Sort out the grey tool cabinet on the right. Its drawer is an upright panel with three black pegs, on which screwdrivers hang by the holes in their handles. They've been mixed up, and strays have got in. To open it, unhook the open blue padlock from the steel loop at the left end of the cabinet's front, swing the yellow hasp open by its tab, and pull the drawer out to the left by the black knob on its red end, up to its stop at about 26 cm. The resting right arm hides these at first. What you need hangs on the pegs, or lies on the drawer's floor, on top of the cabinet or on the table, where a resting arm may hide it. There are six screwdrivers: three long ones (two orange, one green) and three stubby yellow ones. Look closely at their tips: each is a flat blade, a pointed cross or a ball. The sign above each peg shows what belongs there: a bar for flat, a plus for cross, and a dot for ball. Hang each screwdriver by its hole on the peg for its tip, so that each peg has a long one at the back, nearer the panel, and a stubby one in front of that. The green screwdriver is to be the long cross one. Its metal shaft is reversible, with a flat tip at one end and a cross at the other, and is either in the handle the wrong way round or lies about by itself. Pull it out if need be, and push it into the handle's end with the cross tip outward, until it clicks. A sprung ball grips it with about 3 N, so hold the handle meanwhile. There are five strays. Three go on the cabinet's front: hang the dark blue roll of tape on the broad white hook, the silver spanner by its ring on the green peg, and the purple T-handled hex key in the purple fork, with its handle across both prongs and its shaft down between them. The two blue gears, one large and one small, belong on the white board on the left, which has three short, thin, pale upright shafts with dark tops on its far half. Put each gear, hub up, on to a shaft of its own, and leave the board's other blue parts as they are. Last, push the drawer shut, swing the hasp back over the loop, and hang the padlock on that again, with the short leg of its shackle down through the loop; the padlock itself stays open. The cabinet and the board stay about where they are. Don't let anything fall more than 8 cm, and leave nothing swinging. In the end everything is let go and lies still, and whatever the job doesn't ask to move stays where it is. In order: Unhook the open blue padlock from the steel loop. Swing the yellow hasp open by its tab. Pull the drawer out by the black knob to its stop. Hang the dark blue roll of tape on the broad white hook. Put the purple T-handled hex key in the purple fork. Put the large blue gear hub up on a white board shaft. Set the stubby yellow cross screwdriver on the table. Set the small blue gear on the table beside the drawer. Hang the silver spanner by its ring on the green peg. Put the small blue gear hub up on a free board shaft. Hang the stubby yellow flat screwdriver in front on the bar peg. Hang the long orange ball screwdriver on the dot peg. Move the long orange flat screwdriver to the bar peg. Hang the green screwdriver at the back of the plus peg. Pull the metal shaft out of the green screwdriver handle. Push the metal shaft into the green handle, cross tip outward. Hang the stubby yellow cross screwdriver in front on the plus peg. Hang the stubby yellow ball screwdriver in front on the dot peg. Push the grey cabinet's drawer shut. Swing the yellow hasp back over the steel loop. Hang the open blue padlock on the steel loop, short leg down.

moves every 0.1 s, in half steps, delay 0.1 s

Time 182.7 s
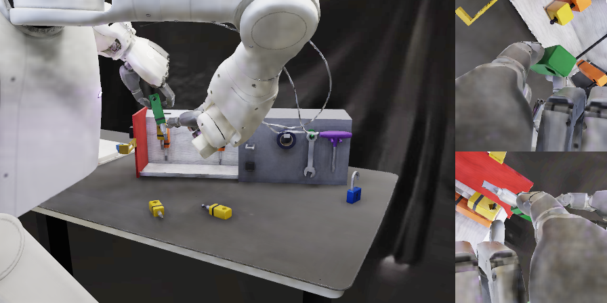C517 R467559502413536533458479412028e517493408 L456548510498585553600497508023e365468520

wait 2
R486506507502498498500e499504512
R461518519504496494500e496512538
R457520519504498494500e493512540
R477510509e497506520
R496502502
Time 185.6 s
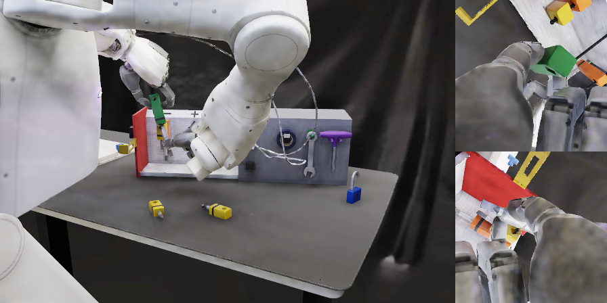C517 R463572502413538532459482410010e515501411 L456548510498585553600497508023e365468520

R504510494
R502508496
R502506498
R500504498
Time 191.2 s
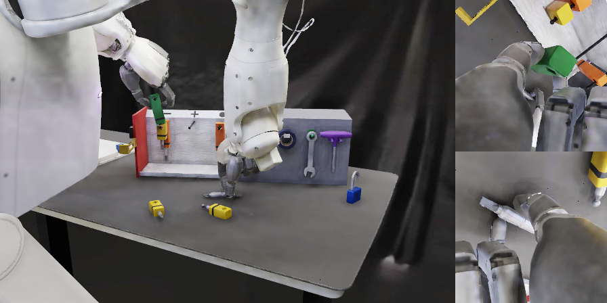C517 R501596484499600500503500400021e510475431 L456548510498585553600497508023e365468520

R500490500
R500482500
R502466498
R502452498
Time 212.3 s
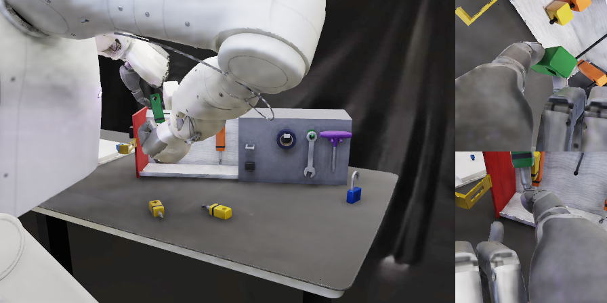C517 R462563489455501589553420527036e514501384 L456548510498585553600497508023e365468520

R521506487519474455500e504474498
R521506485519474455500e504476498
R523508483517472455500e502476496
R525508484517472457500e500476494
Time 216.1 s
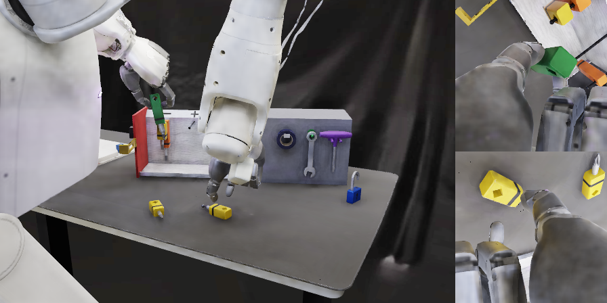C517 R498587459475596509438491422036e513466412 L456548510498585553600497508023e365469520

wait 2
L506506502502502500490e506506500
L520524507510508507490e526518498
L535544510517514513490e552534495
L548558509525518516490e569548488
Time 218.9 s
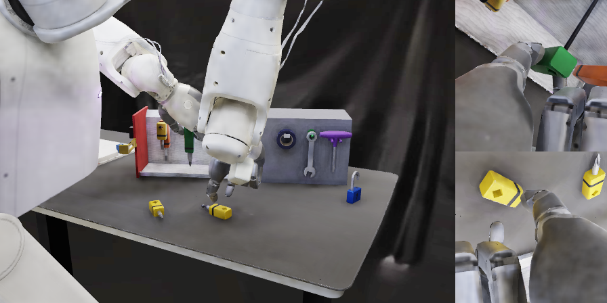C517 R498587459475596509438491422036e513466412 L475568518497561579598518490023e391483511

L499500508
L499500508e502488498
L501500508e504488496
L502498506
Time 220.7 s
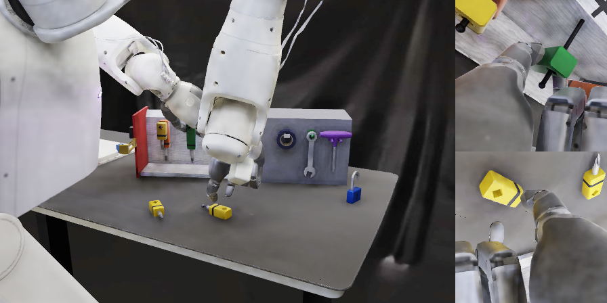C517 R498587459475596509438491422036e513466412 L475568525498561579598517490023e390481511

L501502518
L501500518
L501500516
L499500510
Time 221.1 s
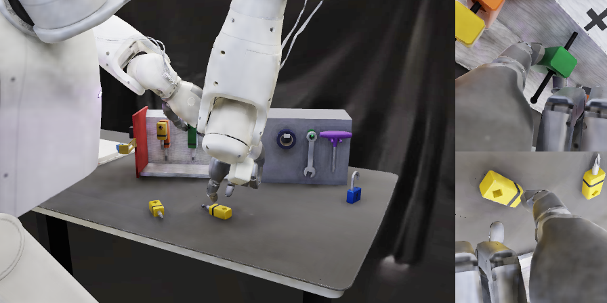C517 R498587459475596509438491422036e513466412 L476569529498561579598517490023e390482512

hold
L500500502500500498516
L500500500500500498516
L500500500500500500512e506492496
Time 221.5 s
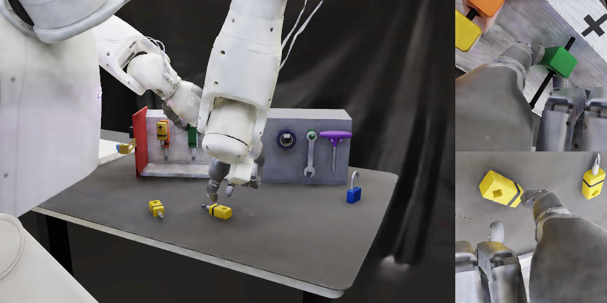C517 R498587459475596509438491422036e513466412 L475569529498561579598517490031e390481512

Le506492496
hold
hold
hold
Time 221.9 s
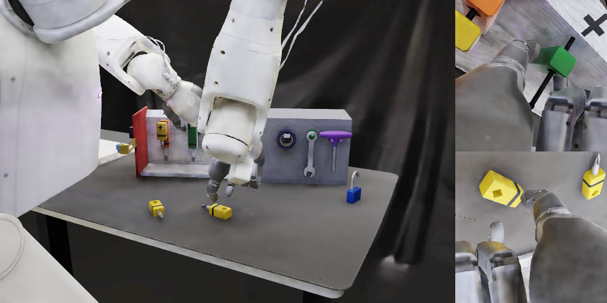C517 R498587459475596509438491422036e513466412 L475569529498561579598517490032e390481511

L499500492
L499500482
L499500478
L499498478
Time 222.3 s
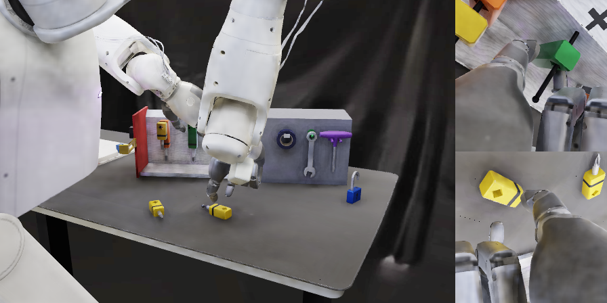C517 R498587459475596509438491422036e513466412 L475569526498561579598517490032e390481511

L498498476
L498496474
L498496476
L499496478
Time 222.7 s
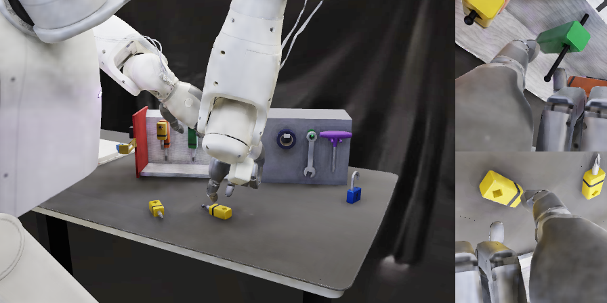C517 R498587459475596509438491422036e513466412 L475568521498561579598517490032e391481511

L499496480
L499496482
L499498484
L499498484
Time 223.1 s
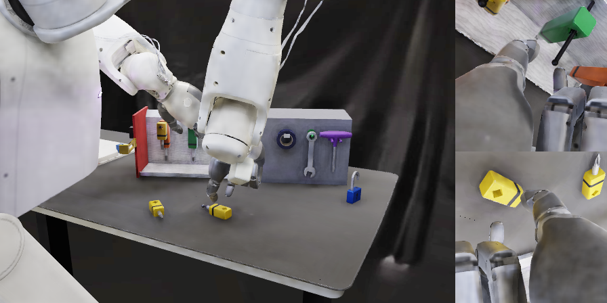C517 R498587459475596509438491422036e513466412 L474567517498561579598517490032e391480511

L499498486
L499498488
L499498490
L491490479500500500505
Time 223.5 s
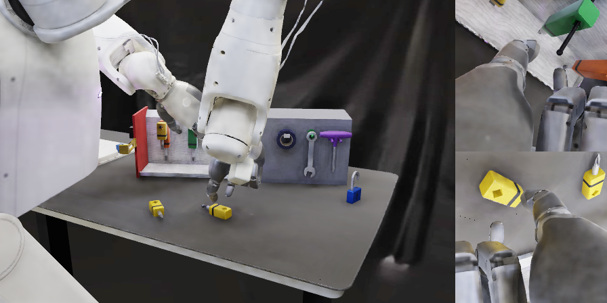C517 R498587459475596509438491422036e513466412 L474567515498561579598517490032e391480511

L484480467500500500505e490498507
L489486481e492502505
L498498498
hold
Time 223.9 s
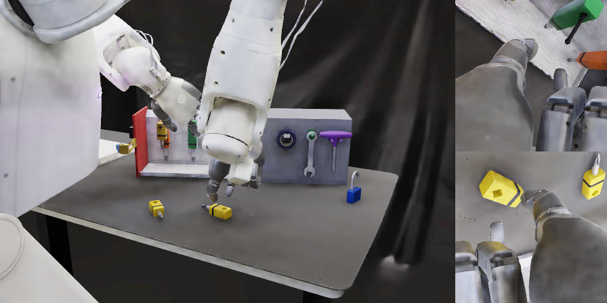C517 R498587459475596509438491422036e513466412 L472564511498561579598517490035e389481512

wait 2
L495518480486498499500e494514506
L486560431452496493500e471550518
L474592378419490483500e442590528
L470586352401482478500e422614525
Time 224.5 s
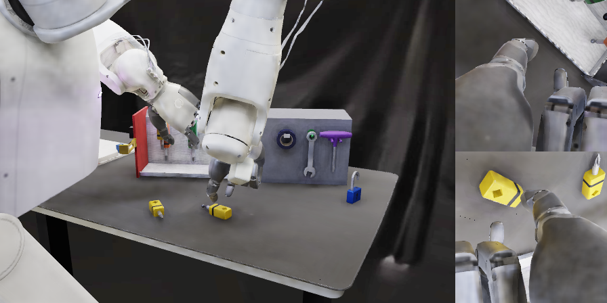C517 R498587459475596509438491422036e513466412 L470573499500579561599509488035e385488514

L471556362401474476500e413614512
L477528398419470479500e420592501
L484512443451478487500e446558496
L493504482482490495500e478522497
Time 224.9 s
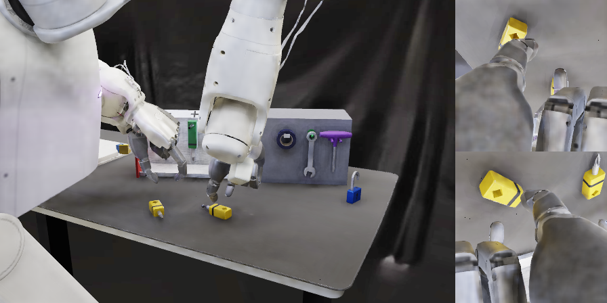C517 R498587459475596509438491422036e513466412 L465583473511599499599489509035e370509516

hold
hold
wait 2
L497506492488498501500e492508497
L488516475458488501500e470532492
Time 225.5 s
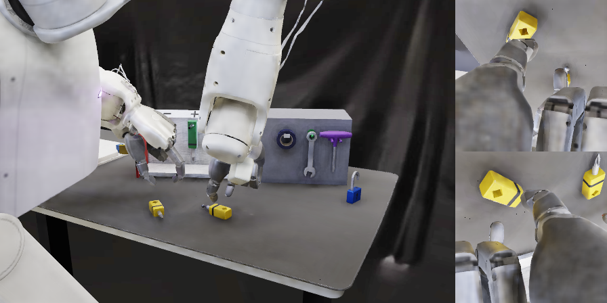C517 R498587459475596509438491422036e513466412 L465584472511599494599489511035e365513515

L480522467432476500500e445554484
L480520475422468497500e433560478
L483514489432468494500e437552476
L488508501458478493500e457532481
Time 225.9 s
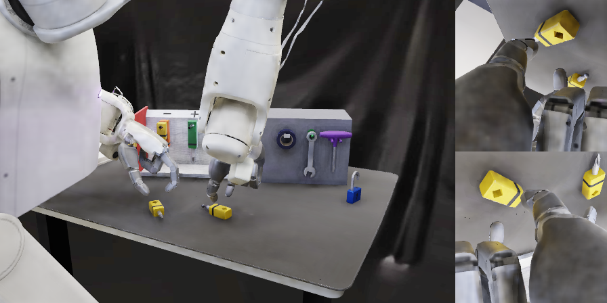C517 R498587459475596509438491422036e513466412 L461587466520583448594499535035e356522512

L494504504484492497500e482512493
hold
hold
hold
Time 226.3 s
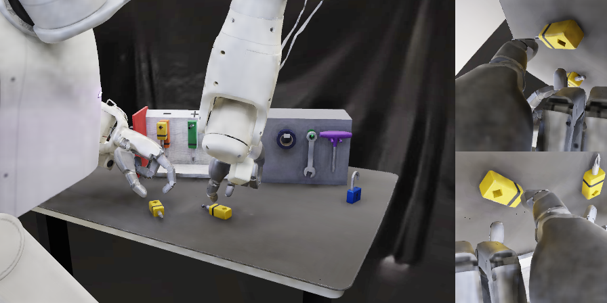C517 R498587459475596509438491422036e513466412 L460588467524579443592500539035e352525510

hold
L502512496
L502522494
L503520492
L503520492
L503524492
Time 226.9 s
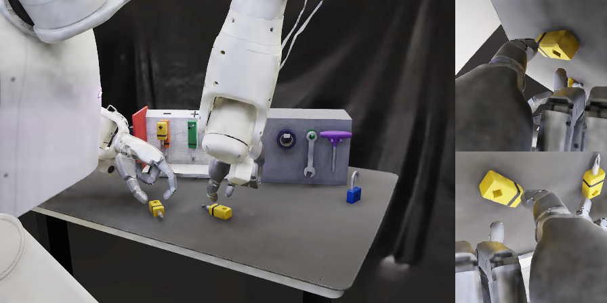C517 R498587459475596509438491422036e513466412 L461592466524579443592500539035e354527509

L502518494
L502510494
L502510496
L500508496
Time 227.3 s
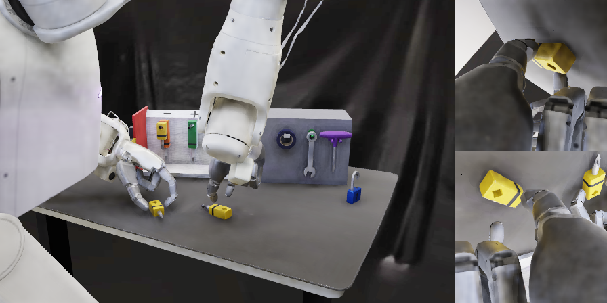C517 R498587459475596509438491422036e513466412 L461595465524579443592500539035e355528508

L500504496
L500502498498500500463
L500502500500500500463
L500500500500500498481
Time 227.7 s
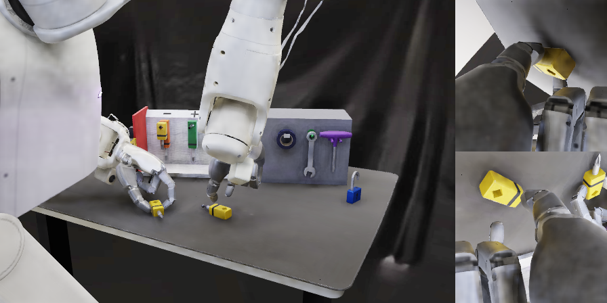C517 R498587459475596509438491422036e513466412 L461596464524578443592501539022e355529508

L500500500500500498481
L500502500500500500481
L500494500
L500486500
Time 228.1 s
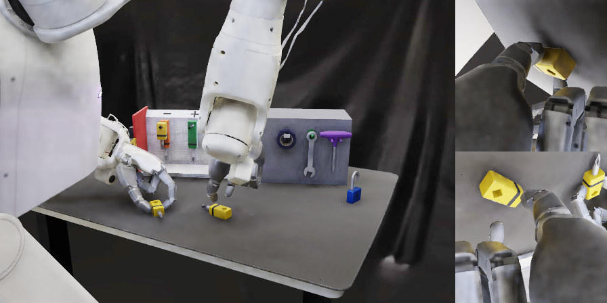C517 R498587459475596509438491422036e513466412 L461595464524578443592500538022e355528508

L500478502
L500474502
L502474502
L502474502
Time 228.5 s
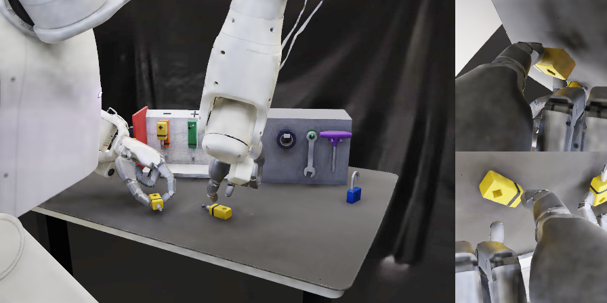C517 R498587459475596509438491422036e513466412 L461591464524578443592500538022e354527509

L500452502
L500432502
L502426502
L500426502
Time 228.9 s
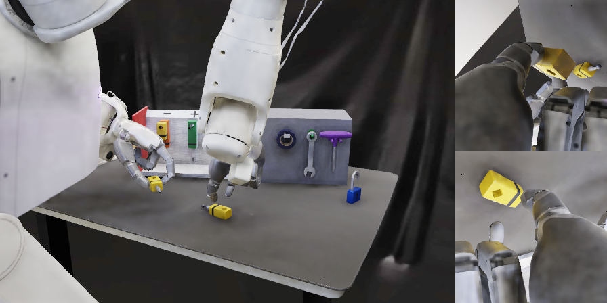C517 R498587459475596509438491422036e513466412 L461577464524578443592500538022e352523512

L500458502
L502490502
hold
hold
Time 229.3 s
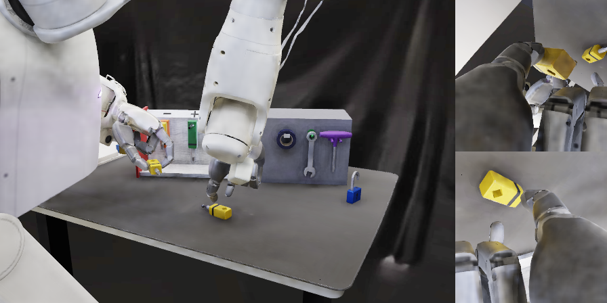C517 R498587459475596509438491422036e513466412 L461572464524578443592500539022e352519514

hold
L500508502508504503490e510494503
L502526506530516508490e535480510
L505544522559528514490e565458516
L510548557587534520490e589438518
L520536599607536519490e601418513
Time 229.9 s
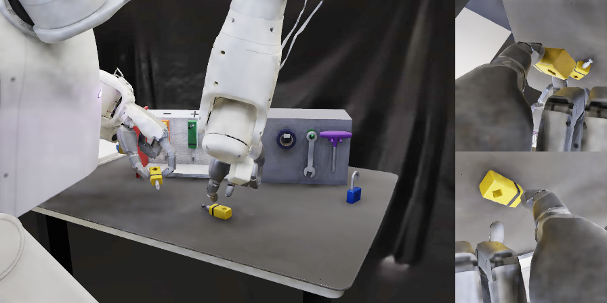C517 R498587459475596509438491422036e513466412 L462579469509595469597498524022e361513516

L531506640619534514490e602404503
L542466659622530508490e593402490
L550428650612524503490e579408481
L547416615588516498490e558428478
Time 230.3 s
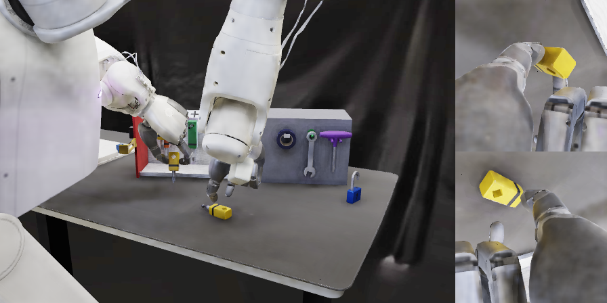C517 R498587459475596509438491422036e513466412 L470575503503578562600499496022e381493516

L532438566554510496490e533456484
L513476523520504499490e512484493
L502496502
hold
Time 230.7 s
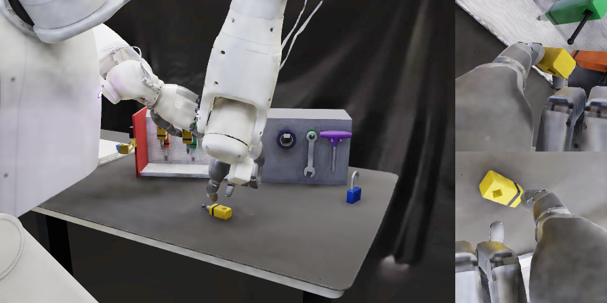C517 R498587459475596509438491422036e513466412 L474568512507562579600499492022e387486513

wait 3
L502500506
L501498510498500498490
L501498514
L501500516e488510507
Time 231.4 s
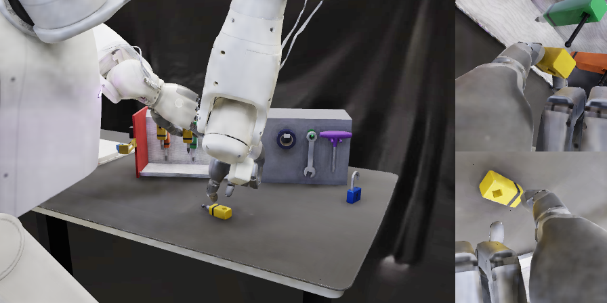C517 R498587459475596509438491422036e513466412 L474567513508562578600498492022e387486514

L501502514e490512505
L499502512
L501500510
L501500510
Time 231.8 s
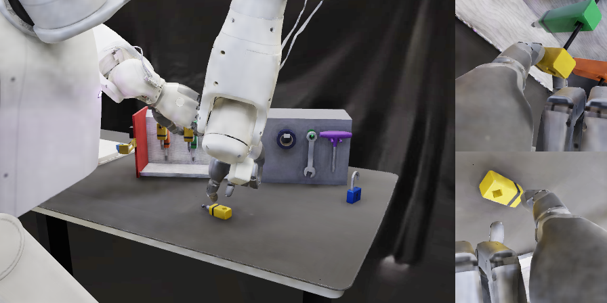C517 R498587459475596509438491422036e513466412 L474567516508562578600498492022e385487514

L499500510
L499500510
L499500508
L501500508
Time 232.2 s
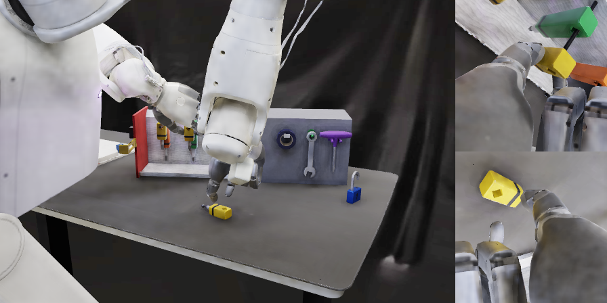C517 R498587459475596509438491422036e513466412 L474567518508562578600498492022e385486515

L501500510
L499500508
L500500506
L500500506
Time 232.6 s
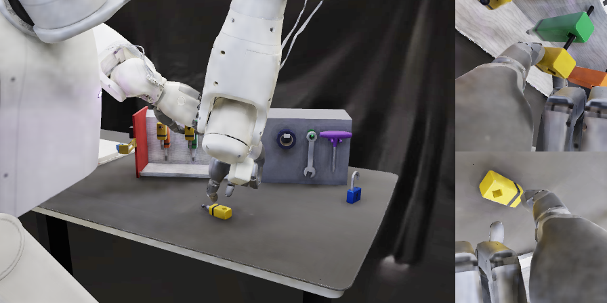C517 R498587459475596509438491422036e513466412 L475567519508562578600498492022e385486515

L499500508
L501500508
L501500510
L499502508
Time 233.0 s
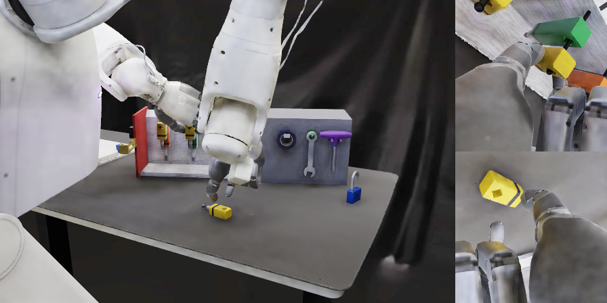C517 R498587459475596509438491422036e513466412 L475567521508562578600498492022e384486515

L500502506
hold
hold
hold
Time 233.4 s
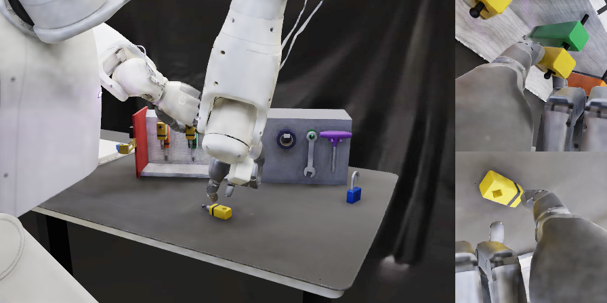C517 R498587459475596509438491422036e513466412 L475567522508562578600498492022e384486515

hold
L500502506
L499504510
L500502506
hold
L500500500500500500516
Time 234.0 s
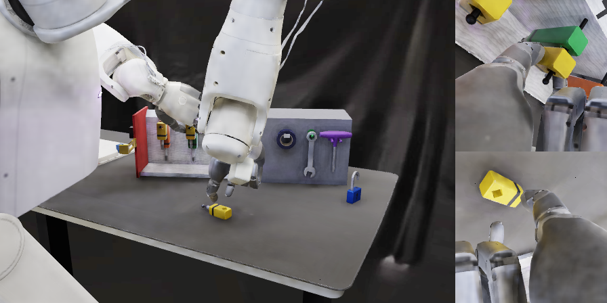C517 R498587459475596509438491422036e513466412 L475568523508562578600498492022e384486515

L500500500500500500516
L500500500500500500513
hold
hold
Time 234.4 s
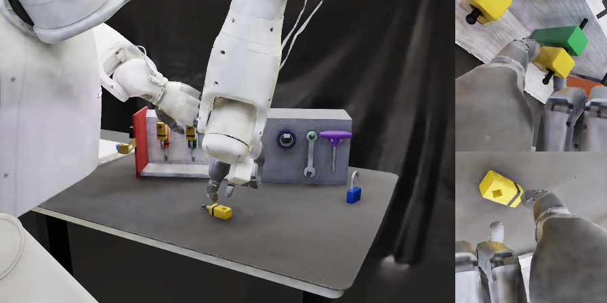C517 R498587459475596509438491422036e513466412 L475568523508562578600498492032e384486515

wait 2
L499500490
L497498480
L499498486
L499498488
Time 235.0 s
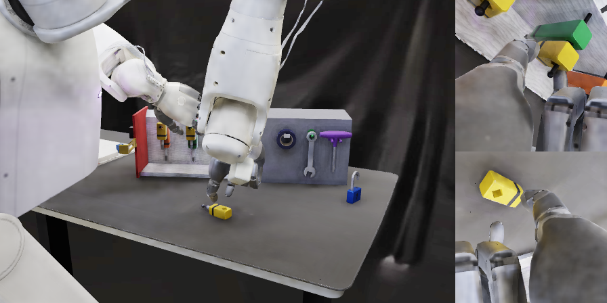C517 R498587459475596509438491422036e513466412 L474568520508562578600498492032e384486515

L499496482
L499494482
L499494484
L499496486
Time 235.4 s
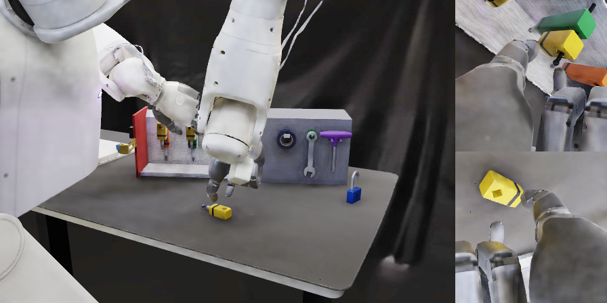C517 R498587459475596509438491422036e513466412 L474567517508562578600498492032e385486515

L501496486
L499496488
L499498490
L493484482500500500466
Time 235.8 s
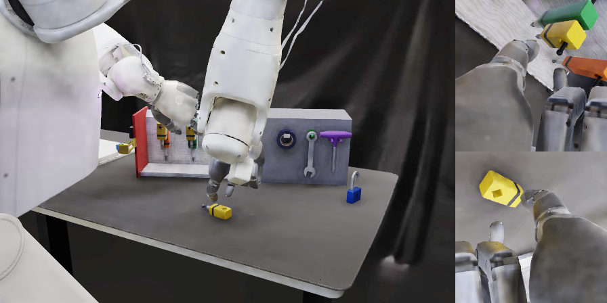C517 R498587459475596509438491422036e513466412 L474566515508562578600498492032e385486515

L488472473500500500466
L493480486500500500495
L498494498
hold
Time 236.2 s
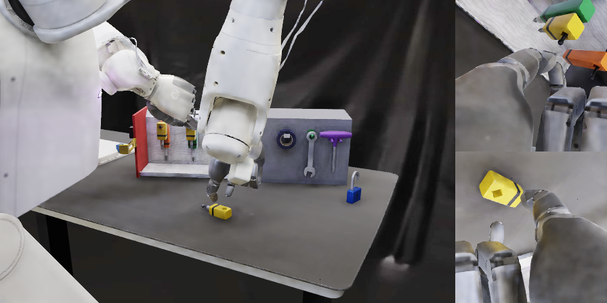C517 R498587459475596509438491422036e513466412 L473562511508562578600498491000e383485515

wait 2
L496504498494498500500e494504504
L485516491476492496500e475512512
L473528482452484491500e451524521
L466528476435476484500e426536527
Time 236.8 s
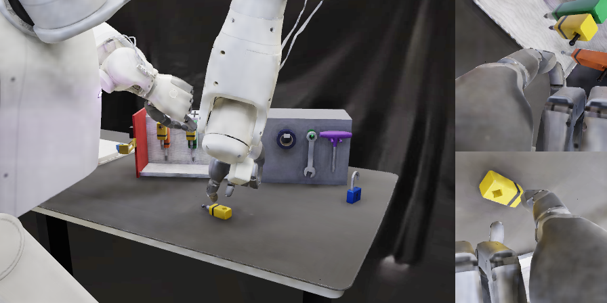C517 R498587459475596509438491422036e513466412 L469566509506576565600494498000e377488518

L460518473423470477500e404542526
L459500481416462470500e386544521
L460478499414452464500e373544510
L459458521417446458500e366540497
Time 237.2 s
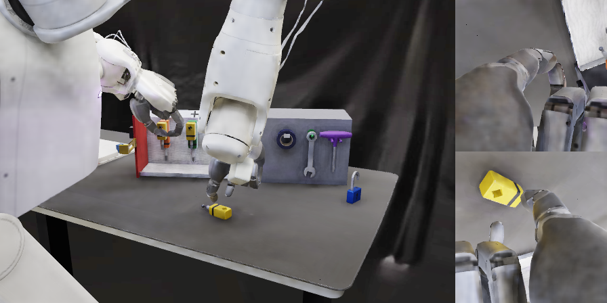C517 R498587459475596509438491422036e513466412 L462566504513598518594483528000e358495521

L453444547425442455500e365530483
L445438571437438456500e372520472
L436440586448438461500e382510464
L430446592458444465500e398500461
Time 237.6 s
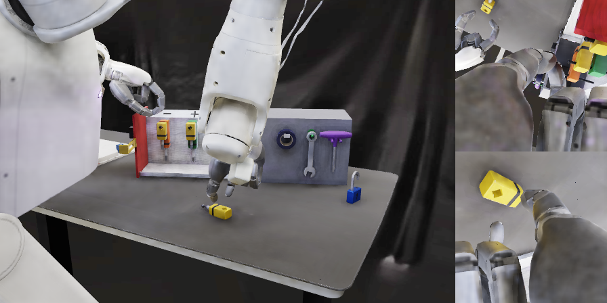C517 R498587459475596509438491422036e513466412 L452553515547586479564483575000e331501518

L433456582470452472500e418494463
L444468562481462481500e442492470
L463482538489478489500e467494482
L487494513496492496500e486498493
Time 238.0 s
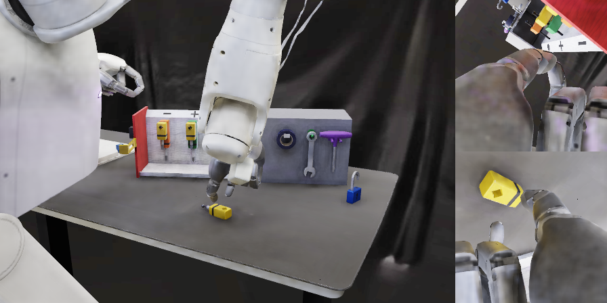C517 R498587459475596509438491422036e513466412 L439544531569570482533492594000e315500511

hold
hold
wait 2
L496516502496498498500e498504498
L484556503486492495500e498512496
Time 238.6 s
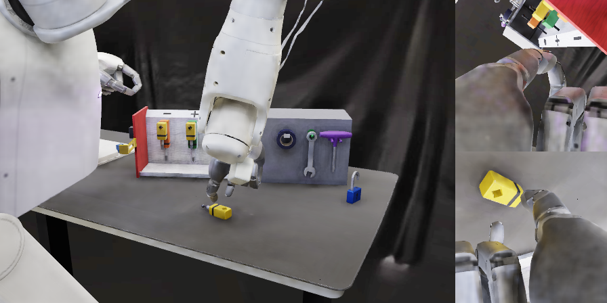C517 R498587459475596509438491422036e513466412 L438545531570569483531492595000e314501510

L466596504476484492500e497520492
L452614503477480490500e495524490
L448606503482480493500e495522490
L462572502490486497500e497514492
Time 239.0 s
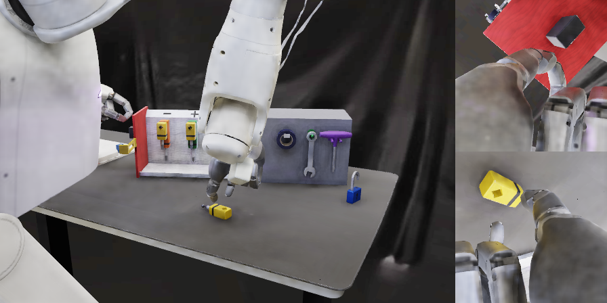C517 R498587459475596509438491422036e513466412 L429567532577561483518506598000e313504508

L484528499e498506498
L498504500
hold
hold
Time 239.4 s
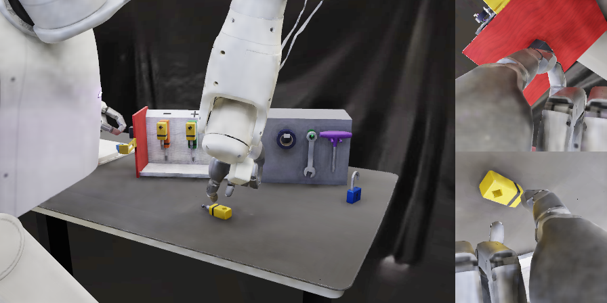C517 R498587459475596509438491422036e514467412 L427571532577561483515507599000e313505508

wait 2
R500510500500498500500
R498522502
R496524502502498502500e511530483
R496522502e512532473
R498520500
